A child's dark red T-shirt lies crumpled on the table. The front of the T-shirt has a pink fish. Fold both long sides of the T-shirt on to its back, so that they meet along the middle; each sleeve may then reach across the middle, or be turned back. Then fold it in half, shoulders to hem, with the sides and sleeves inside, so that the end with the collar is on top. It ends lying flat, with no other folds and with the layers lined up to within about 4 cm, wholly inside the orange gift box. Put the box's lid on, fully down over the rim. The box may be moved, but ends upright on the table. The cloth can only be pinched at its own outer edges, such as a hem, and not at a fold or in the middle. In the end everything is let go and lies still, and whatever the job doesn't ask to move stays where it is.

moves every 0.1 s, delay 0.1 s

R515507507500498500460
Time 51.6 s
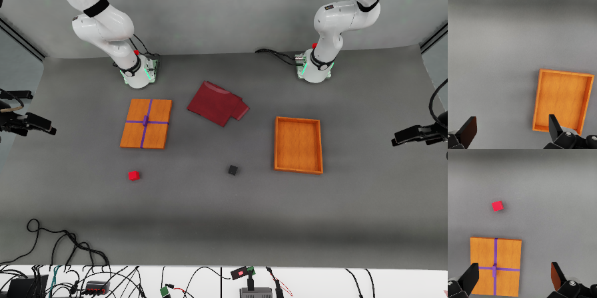C570 R353632312500600504400500498090e359569429 L629635301503600506400503498089e625572417

R530513515500496500460
R548521524499494500460
R560524532498493500465
R566524539498493500481
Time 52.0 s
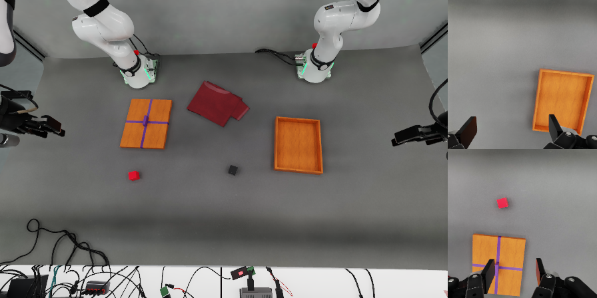C570 R361637314499600505400500493052e360569430 L629635301503600506400503498089e625572417

R566523544498493499487
R564523544497493499500
R562524543497494499500
R562524542497494498500
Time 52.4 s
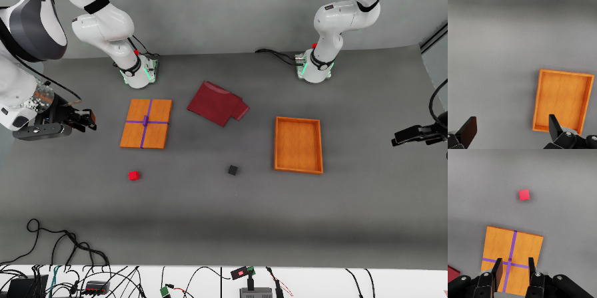C570 R381645324498600505401499484036e362567438 L629635301503600506400503498089e625572417

R563525542498494498500
R563525541498494498500
R563524540498494498500
R562524539498494498500
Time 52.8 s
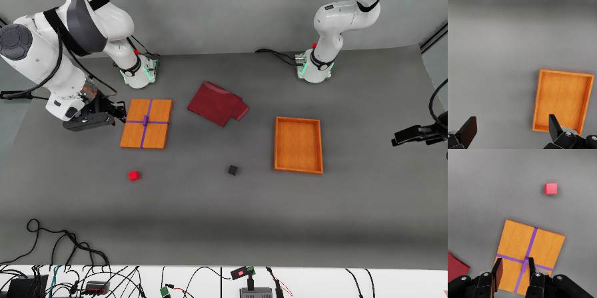C570 R401654334498600505403500475036e364567444 L629635301503600506400503498089e625572417

R562524539498494498500
R561523538498494498500
R561523538498494498500
R562523537498494498500
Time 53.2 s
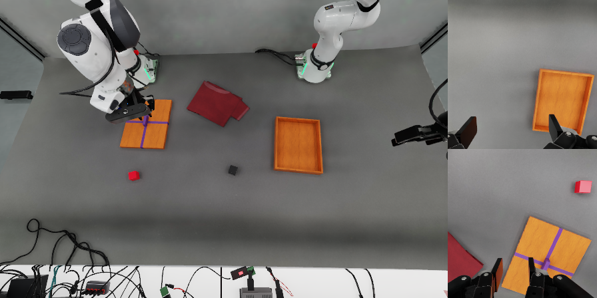C570 R420662345498600504406500467036e366567445 L629635301503600506400503498089e625572417

R563524536498494498500
R564526534499494498500
R565528533499494498500
R566530532500494499500
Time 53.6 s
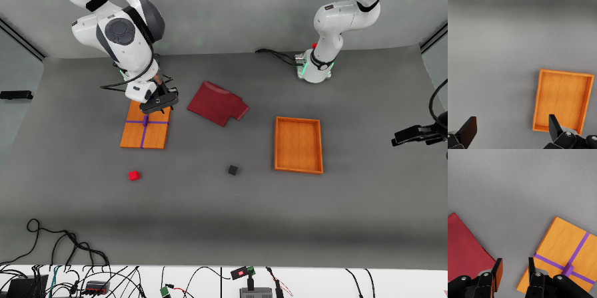C570 R438669356499600501409499458036e369567446 L629635301503600506400503498089e625572417

R566530531500494499500
R566530530500494499500
R567529527500493499500
R567527525499493500500
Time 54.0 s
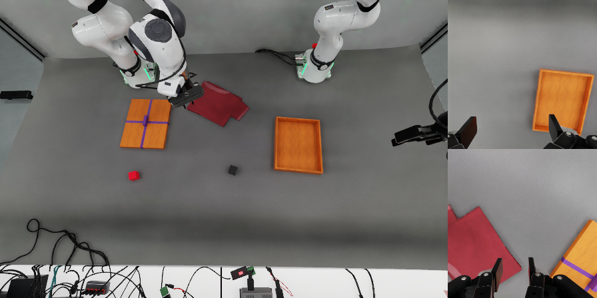C570 R457679368500600502413501451036e374568440 L629635301503600506400503498089e625572417

R568527524499493500500
R570527524499493500500
R571528524499493500500
R571528524499493500500
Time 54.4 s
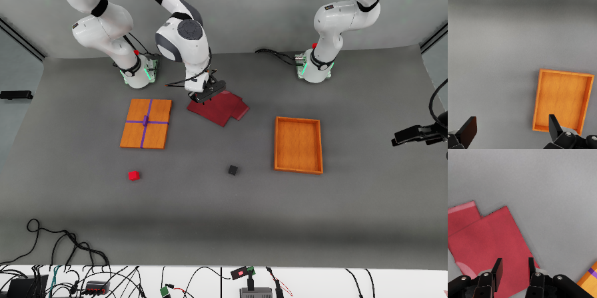C570 R476687377500600501417501444036e382571432 L629635301503600506400503498089e625572417

R572529525499493500500
R573529525499493500500
R573529526500493500500
R574529526500493500500
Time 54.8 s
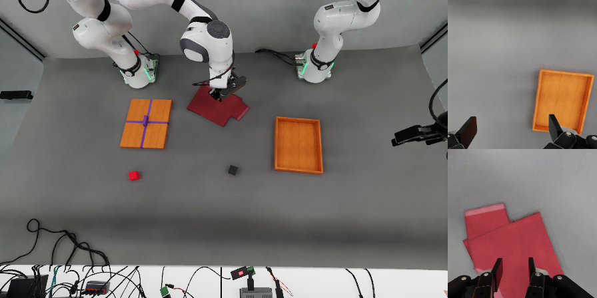C570 R494695387499600501423500437036e393578424 L629635301503600506400503498089e625572417

R573529526499493500500
R565526521499494500500
R557523518499495501500
R538514507
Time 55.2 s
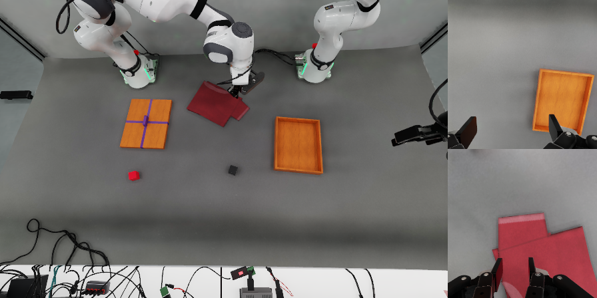C570 R514704397501600501428502430036e405587418 L629635301503600506400503498089e625572417

R522506499
R510499493
R504496492497501501500
R502495493497501501500
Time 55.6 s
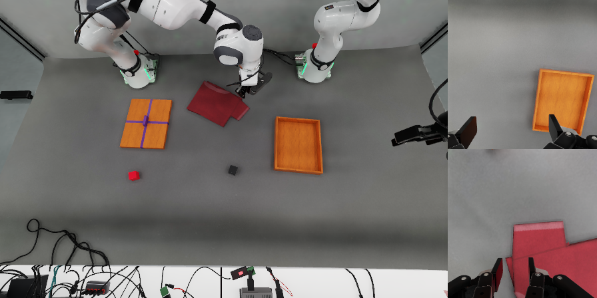C570 R521708399501600503430502429036e412593417 L629635301503600506400503498089e625572417

R502496495497501501500
R502497497
R502498499
hold
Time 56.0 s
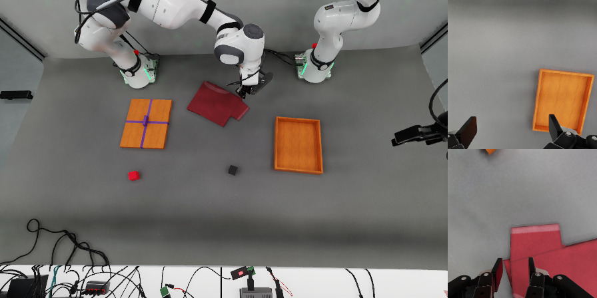C570 R521706398500600500430500429036e412593417 L629635301503600506400503498089e625572417

hold
hold
hold
hold
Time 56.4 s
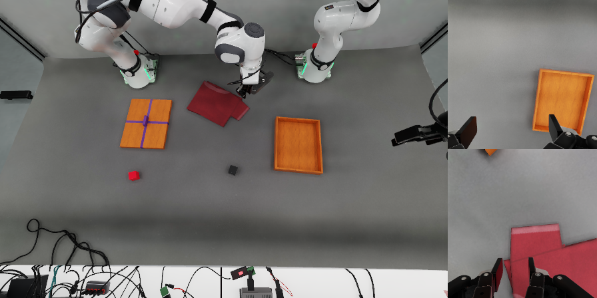C570 R521706398500600500429499429036e412594417 L629635301503600506400503498089e625572417

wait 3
R502516501501502500500
R505532501501503500500
R507547501500504500500
R510557501500504499500
R510555501500503498500
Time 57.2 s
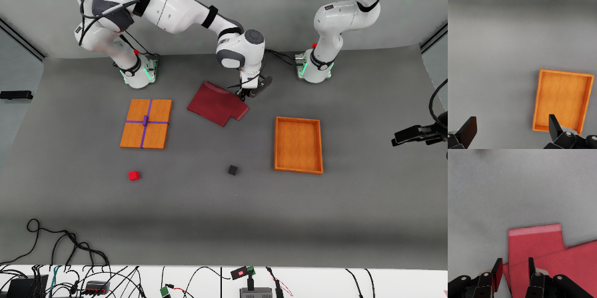C570 R521714398498600500427498431036e415597416 L629635301503600506400503498089e625572417

R509549500
R507536499
R506525498
R506516498
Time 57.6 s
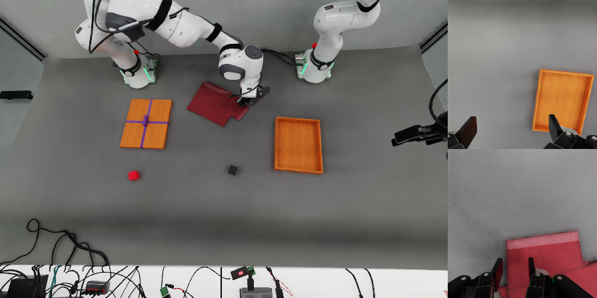C570 R522730398498600500426499433036e420605414 L629635301503600506400503498089e625572417

R505511498
R505506499
R504502499
R504500499
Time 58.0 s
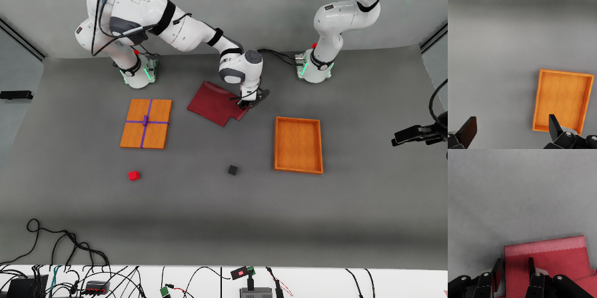C570 R522734398498600500426499433036e421607413 L629635301503600506400503498089e625572417

R503500500
R503500500
R503500500
R502500500
hold
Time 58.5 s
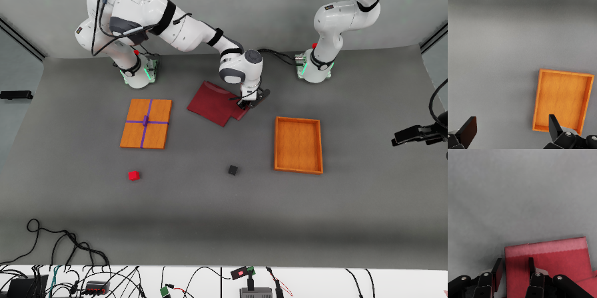C570 R523734398499600500426499433036e421607413 L629635301503600506400503498089e625572417

hold
hold
hold
hold
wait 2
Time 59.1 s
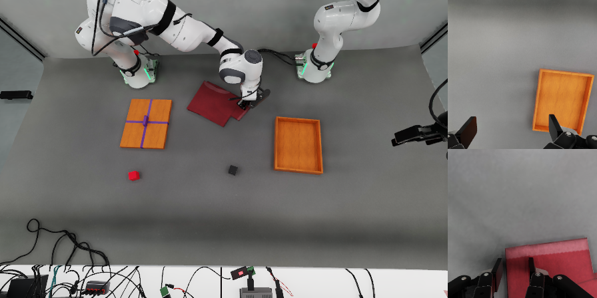C570 R524734398500600500426500433036e421607413 L629635301503600506400503498089e625572417

hold
hold
hold
hold
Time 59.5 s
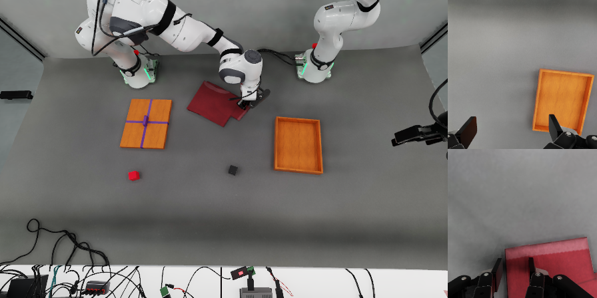C570 R523734398500600500426500433036e421607413 L629635301503600506400503498089e625572417

hold
hold
hold
hold
